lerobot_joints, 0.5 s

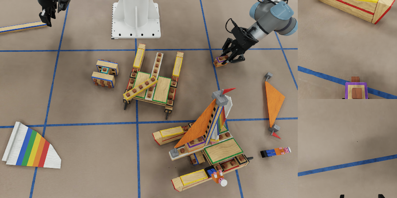R joints -9 -112 138 -85 86 19, 85 -420 87, -1 -24 -97, 98 -20 4, 54. L joints -28 -77 -95 -173 -107 -6, 299 430 33, 14 -48 -86, -96 -27 -1, 32. Camera 851 -9 816, -41 6 -91, 5 100 5
{"right_j1.pos": -8.6, "right_j2.pos": -112.3, "right_j3.pos": 137.8, "right_j4.pos": -84.8, "right_j5.pos": 85.7, "right_j6.pos": 19.0, "right_grip.pos": 62, "left_j1.pos": -28.0, "left_j2.pos": -76.9, "left_j3.pos": -95.0, "left_j4.pos": -172.9, "left_j5.pos": -107.5, "left_j6.pos": -6.3, "left_grip.pos": 37}

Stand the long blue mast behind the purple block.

{"right_j1.pos": -30.5, "right_j2.pos": -130.9, "right_j3.pos": 137.2, "right_j4.pos": -71.1, "right_j5.pos": 72.5, "right_j6.pos": 14.9, "right_grip.pos": 61, "left_j1.pos": -28.0, "left_j2.pos": -76.9, "left_j3.pos": -95.0, "left_j4.pos": -172.9, "left_j5.pos": -107.5, "left_j6.pos": -6.3, "left_grip.pos": 0}
